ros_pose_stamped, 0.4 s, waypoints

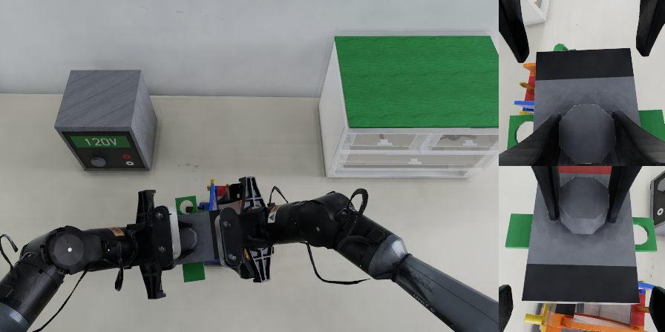R 253 41 215, 19 61 -77, 92 15 35, 99. L 238 114 221, 36 -60 -71, -92 -14 -35, 36. Camera 4 4 865, 51 0 -86, 1 -100 0
right_pose: {position: {x: 0.2529, y: 0.0413, z: 0.2149}, orientation: {x: -0.565, y: -0.751, z: -0.323, w: 0.115}}
right_gripper: {position: 0.0989}
left_pose: {position: {x: 0.2383, y: 0.1144, z: 0.2211}, orientation: {x: 0.661, y: -0.647, z: 0.367, w: 0.093}}
left_gripper: {position: 0.0358}

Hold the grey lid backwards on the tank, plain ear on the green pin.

right_pose: {position: {x: 0.2586, y: 0.0657, z: 0.1907}, orientation: {x: -0.567, y: -0.749, z: -0.323, w: 0.115}}
right_gripper: {position: 0.0991}
left_pose: {position: {x: 0.2383, y: 0.1144, z: 0.2208}, orientation: {x: 0.661, y: -0.648, z: 0.367, w: 0.093}}
left_gripper: {position: 0.0000}
